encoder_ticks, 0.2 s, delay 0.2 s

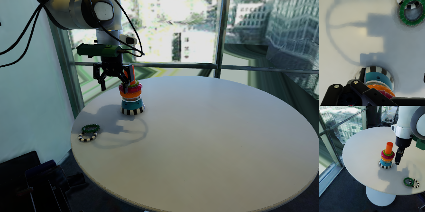R joints 19 13 4 -127 -2 134 -10, 486 198 115, -8 -5 -100, -57 82 1, 88. Camera 203 -435 410, 54 70 -47, 78 -62 -2
2261,2193,2091,607,2026,3577,1940,88

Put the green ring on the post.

2289,2182,2119,423,1959,3699,1866,88
